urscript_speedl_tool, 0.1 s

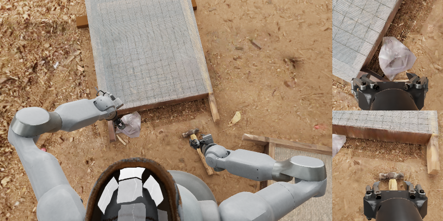R 140 1338 341, -21 84 50, 93 0 37, 61. L -281 1340 435, 3 99 10, 65 6 -76, 96. Camera 1461, -1 94 35, 100 1 0

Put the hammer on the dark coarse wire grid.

speedl(in_tool([-0.106, 0.029, -0.039, 0.07, 0.07, -0.12]), a=5) # right
rq_move(93) # right
speedl(in_tool([-0.023, 0.019, 0.047, -0.12, -0.17, 0.41]), a=5) # left
rq_move(0) # left
